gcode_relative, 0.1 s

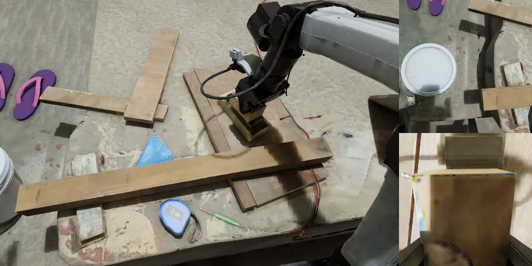R 392 -221 103, 9 6 -99, 42 -91 -2, 51. L 270 351 316, 46 -1 -89, 0 -100 2, 98. Camera 54 -4 559, 50 -14 -85, -14 -99 8

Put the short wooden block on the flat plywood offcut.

T1 G91 G1 X0.4 Y1.2 Z-0.1 A0.1 B-0.2 C0.2 S10.3
